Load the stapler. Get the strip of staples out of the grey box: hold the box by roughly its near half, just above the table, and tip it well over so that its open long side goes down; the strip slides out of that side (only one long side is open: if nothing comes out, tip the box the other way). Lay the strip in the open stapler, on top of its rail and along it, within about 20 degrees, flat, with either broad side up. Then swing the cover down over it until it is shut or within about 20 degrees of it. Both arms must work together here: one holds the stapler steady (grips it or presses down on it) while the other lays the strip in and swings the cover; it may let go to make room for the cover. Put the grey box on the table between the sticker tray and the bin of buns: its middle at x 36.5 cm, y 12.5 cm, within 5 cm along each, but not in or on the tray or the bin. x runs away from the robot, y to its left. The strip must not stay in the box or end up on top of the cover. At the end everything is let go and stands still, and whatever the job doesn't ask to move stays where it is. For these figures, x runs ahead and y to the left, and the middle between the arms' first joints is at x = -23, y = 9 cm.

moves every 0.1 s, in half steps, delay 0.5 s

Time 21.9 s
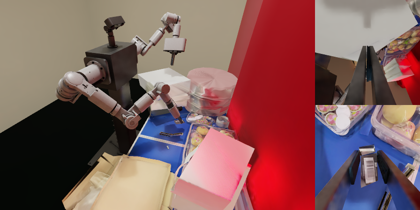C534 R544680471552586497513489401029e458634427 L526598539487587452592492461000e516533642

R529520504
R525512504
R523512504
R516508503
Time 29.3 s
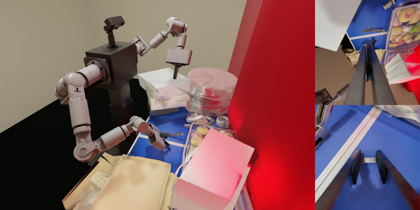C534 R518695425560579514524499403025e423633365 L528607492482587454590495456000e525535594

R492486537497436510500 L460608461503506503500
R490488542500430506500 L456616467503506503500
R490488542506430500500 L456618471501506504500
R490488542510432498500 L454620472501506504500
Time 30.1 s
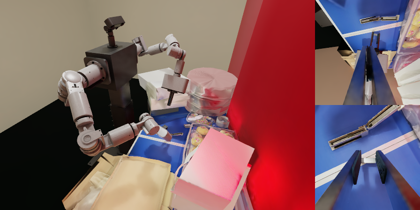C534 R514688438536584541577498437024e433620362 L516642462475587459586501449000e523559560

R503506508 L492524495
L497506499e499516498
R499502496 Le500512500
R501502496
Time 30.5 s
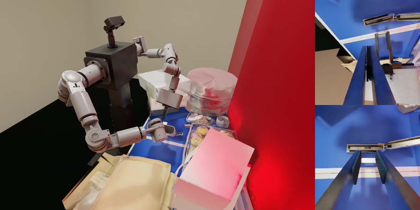C534 R514686446520580557595498469024e439621366 L507665457471587461584503446000e520573553

hold
hold
hold
hold
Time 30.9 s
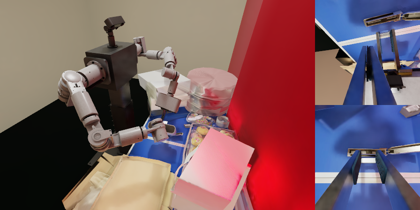C534 R514686449519579558596499471024e440622368 L506669455471587460584503446000e519578551

L497514499501502502500e495510493
L490548502e486524484
L484584504501502504500e479536478
L486598503e473544474
L492588503498500501500e475540477
L494558502e484524487
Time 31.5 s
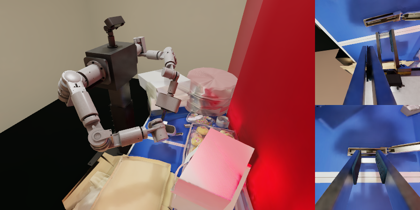C534 R513687448519579558596499470024e440622368 L506670455471587460584503445000e519580550

L498524501e494512494
L498504501
L500500500
hold
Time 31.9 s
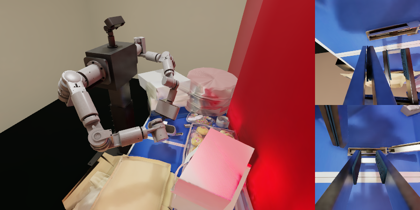C534 R513687448519579558596499470024e440622368 L504686456469587461583505444000e515585547

hold
hold
hold
L501500497
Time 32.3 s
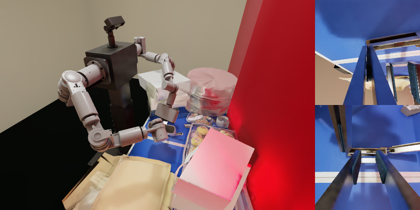C534 R513687448519579558596499470024e440622368 L503691456469587461583504444000e514588545

L503502497
L503504497
L502502495
L501500496e505522509
Le509520512
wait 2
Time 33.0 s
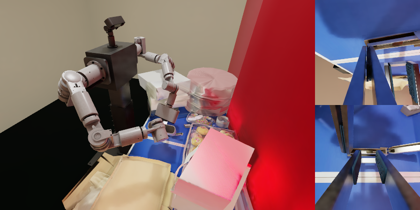C534 R513687448519579558596499470024e440622368 L504691455469586460583504445000e513589545

hold
hold
hold
hold
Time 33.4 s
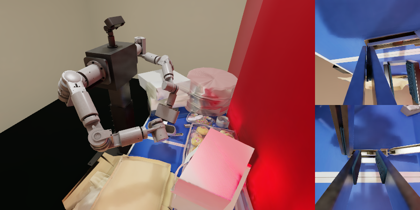C534 R513687448519579558596499470024e440622368 L504691455469586460583504444000e514592546

hold
hold
hold
hold
L500502500
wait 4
R501504508
R505506515
R508510523
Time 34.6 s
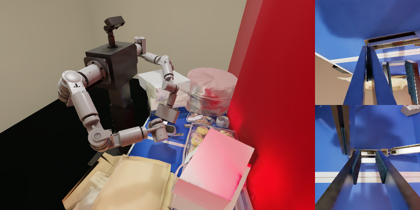C534 R513687448519579558596499470024e440622368 L504691455469586460583504444000e514592546

R508516527
R504514518
R500510506
R500506500
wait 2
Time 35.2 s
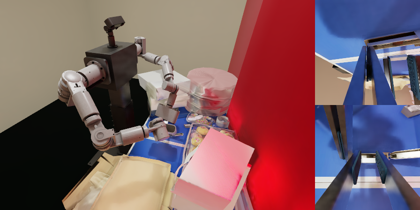C534 R515689452519580557595499470024e442623370 L504691455469586460583504444000e514592546

hold
R500502500
R501504502
R501506502498498501500
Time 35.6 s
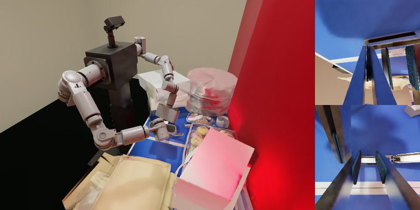C534 R515690453519580558595499470024e442624371 L504691455469586460583504444000e514592546

hold
R500502500
R500504500
R500506500
R500506500 L500502500
R500500500
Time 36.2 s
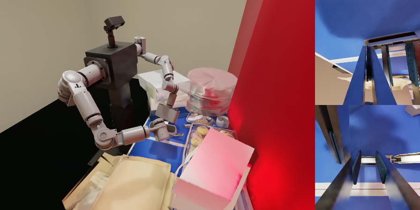C534 R515691453518580557596499471024e442624372 L504691455469586460583504444000e514592546

R500500500
hold
hold
R500500500500500500514
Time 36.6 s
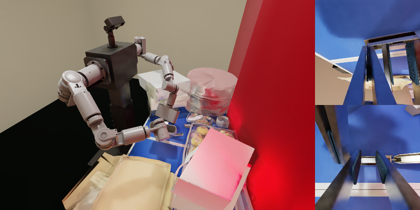C534 R516691453518580557596499471024e443625372 L504691455469586460583504444000e514592546

R500500500500500500506
hold
hold
hold
hold
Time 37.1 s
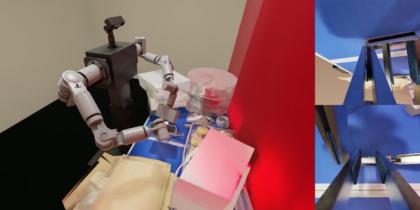C534 R516691453519580557596499471027e443625372 L504691454469586460583504445000e514592546

hold
hold
hold
R498492494
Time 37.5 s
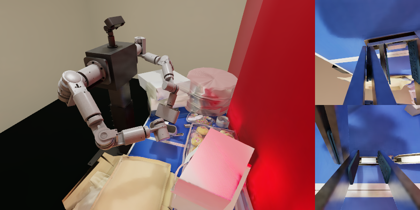C534 R516692453519580557596499471031e443624372 L504691454469586460583504445000e514592546

R498486488
R511468477500500500514
R519452470500500500514
R544444469500502500540
R564442470502502499539
R573466484502500499535
R574494494500500500521
R551518505500500500508 L500500500
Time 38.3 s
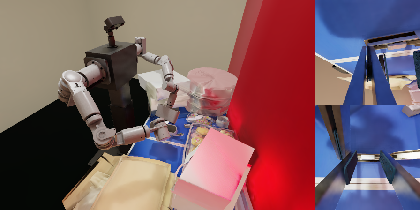C534 R516687450518580557596499471041e443622371 L504691454469586460583504445000e514592546

R527534509
R510536509
R499538509
R498528507
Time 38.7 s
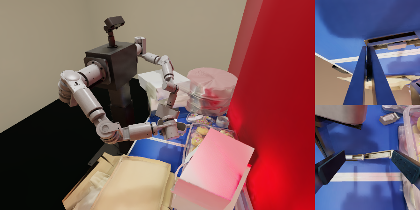C534 R530679445519580558595499470085e450617375 L504691454469586460583504445000e514592546

R499518504
R499508503
hold
hold
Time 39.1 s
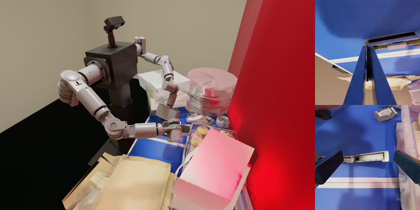C534 R534686446518580557596499471089e455618381 L504691454469586460583504445000e514592546

hold
R496496501
R492494503
R490486502499498498500
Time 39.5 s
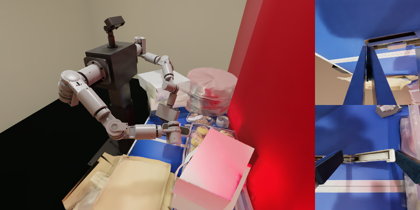C534 R534689446518580557596500471089e454620382 L504691454469586460583504445000e514592546

R488478502
R484470502499494496495
R479464501498490494495
R465462502497486491493
R455464504495482487493
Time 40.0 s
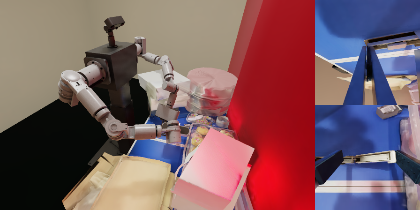C534 R533688447518580557596499471089e454620381 L504691454469586460583504445000e514592546

R448478508496484489493
R443488512497488491493
R441498513499494496493
R442506515500498500493
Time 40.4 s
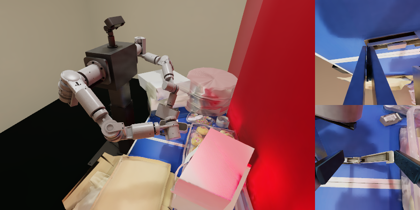C534 R529681448519580557597495476085e451618377 L504691454469586460583504445000e514592546

R450516514500500500493
R457522511499500498493
R476514504500500500493
R494504500500500500493
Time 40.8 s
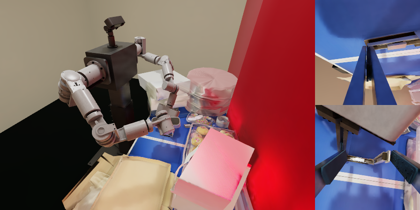C534 R518676450518580557598487487075e445618370 L504691454469586460583504445000e514592546

R500500500500500500495
hold
hold
hold
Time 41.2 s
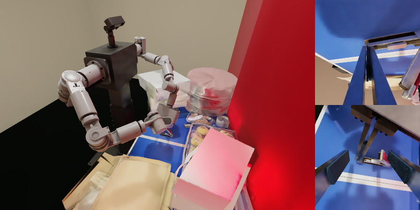C534 R508680453518580557598487487066e440620366 L504691454469586460583504445000e514592546

L503468508
L505436513
R495504504 L519412510
R491510505 L528404507
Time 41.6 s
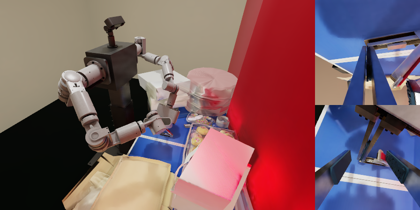C534 R507680453518580557598487487061e439620366 L504691454469586460583504445000e514591546

R489514506 L523426504e519468523
R487516505 L514452503e515486518
R489518504 L507480502
R489520504 L502494499
R492520503
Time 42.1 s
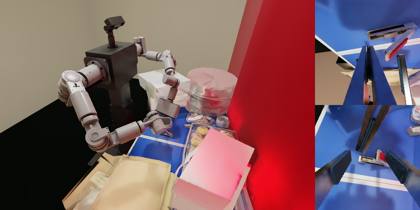C534 R507680453518580557598487487061e439621366 L506679457469587461583504444000e518582549

R494520502
R497516503
R498510501
R498504501
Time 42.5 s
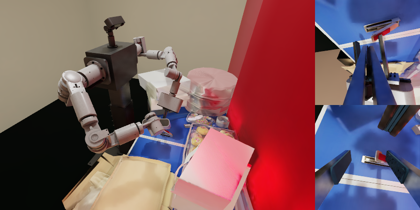C534 R505684454518580557598487487061e437622366 L508670458469586460583504444000e520578552

hold
hold
hold
R501492497501502502500 L510464505
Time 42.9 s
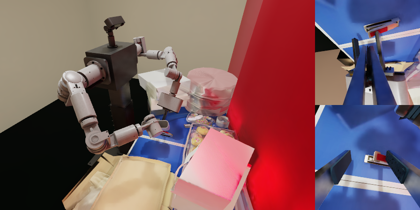C534 R504687455518580557598487487061e436624366 L508670458469586460583504444000e520578552

R500482494499504503500 L518430508
R504472488494520513500 L528398511
R509466484491534522500 L531380514
R513474484490546525500 L538372522
R516484486487554528500 L541376530
R519492489485564529500 L547386540
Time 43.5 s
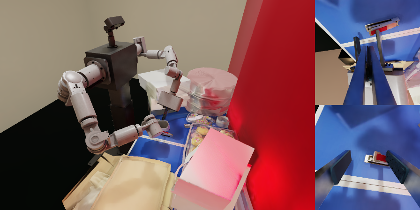C534 R504687455518580557598488486061e437624366 L509666458469587461583504444000e521575553

R524494491485572529500 L547394547e514466538
R525498493484576525500 L536424536e512482528
R525500497482578521500 L523454523
R527502503485578516495e551508575 L510480511
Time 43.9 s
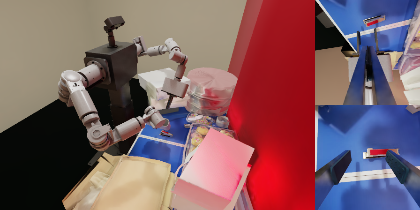C534 R506681451519586547590503457061e442618367 L516641462469587461583504444000e522563558

R528504507485578512495e545512584 L503494503
R527506509486576507493
R527506509486574503493
R520504508489554500493
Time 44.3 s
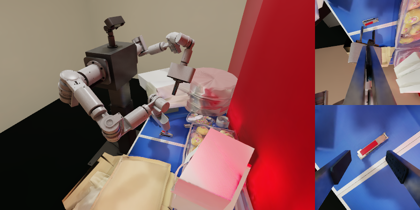C534 R510681450520595526550512414061e453614376 L525622470469586460583504445000e524555564

R511502507493532498494
R505502502497514499500
hold
hold
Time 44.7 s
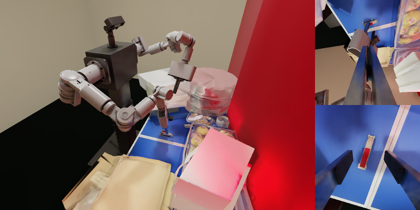C534 R517682450521598500484504401052e463615393 L526620471469587460583504445000e524555565

hold
R499510498498502501495
R499520498498502501495
R497536499501502502493
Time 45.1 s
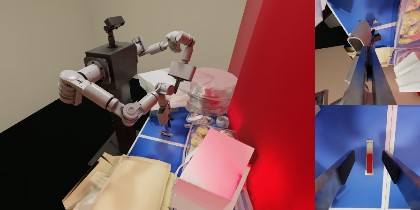C534 R519682452521598495471501404047e465615400 L526620471469587460583504445000e524555565

R497550497501502502493
R497548497500502500493
R497538499500500500495
R500526500
R500516500
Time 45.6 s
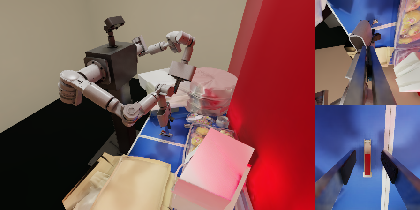C534 R518685450520598493470500405042e465616400 L526620471469587460583504445000e524555565

R500508500
hold
hold
hold
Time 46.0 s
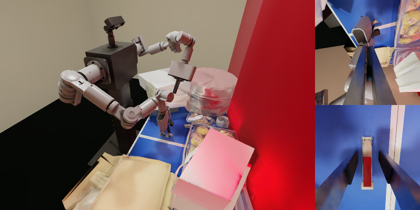C534 R518694450520598493469500405034e463620401 L526620471469587460583504445000e524555565

R501500504500500500495
R503502508499498498495
R502502506499498498493
R500500500500500500493
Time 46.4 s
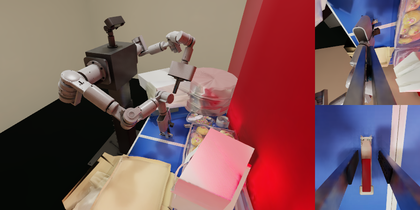C534 R518695450520598493469500405034e462621401 L526620471469587460583504445000e524555565

R500500500500500500493
R500500500500500500493
R499492498500500500493
R498484494500500500493
R491484465500492500493
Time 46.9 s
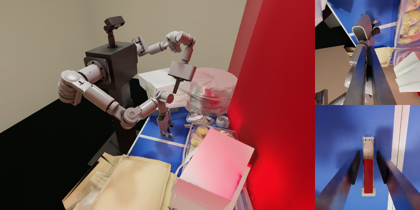C534 R518696451520598493469500405026e463621402 L526620471469587460583504445000e524555565

R484484440500486500495
R481490420500484500495
R479494414500482500507
R477500408500482500500
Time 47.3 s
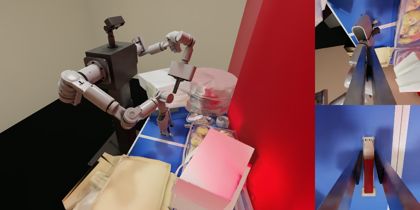C534 R518695451521598493470500405019e462621399 L526620471469587460583504445000e524555565

R478502410500482500500
R477506408500482500500
R476508411500482500500e440500435
R483512436500490500500e455506459
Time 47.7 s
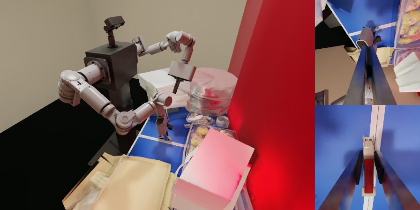C534 R515692438521598495480499402019e458619388 L526620471469587460583504445000e524555565

R489518464500496500500
R496514484
R497510492
R499504498
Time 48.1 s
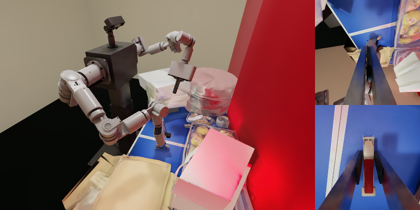C534 R510693417522598499497499400019e447617371 L526620471469587460583504445000e524555565

hold
hold
hold
R500500500500500500519 L500500500500500500540
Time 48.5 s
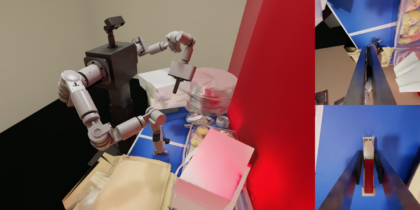C534 R509695412522598499499500400019e442618366 L526620471469587460583504445000e524555565

R500500500500500500519 L500500500500500500540
R500500500500500500511 L500500500500500500540
L500500500500500500540
L500500500500500500540
L500500500500500500540
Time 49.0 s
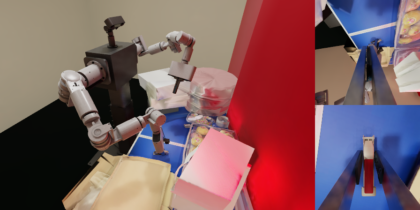C534 R508695412522598500499500400023e441618366 L526620471469587460583504445005e524555565

L500500500500500500527
L500500500500500500513
hold
hold
